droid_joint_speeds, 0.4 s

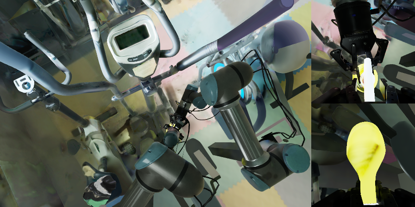R joints 88 -15 102 -130 -47 -148, 366 -85 671, -52 70 -50, -80 -59 0, 31. L joints 25 -26 114 -193 -91 -179, 357 -71 730, 10 -24 -97, -92 -40 1, 48. Camera 359 74 2074, 16 -10 -98, -52 -85 0

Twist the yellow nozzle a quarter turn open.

[0.00, 0.00, 0.00, 0.00, 0.00, 0.00, 1.00, 0.04, 0.85, -0.12, -1.77, -0.08, -0.01, 0.46]
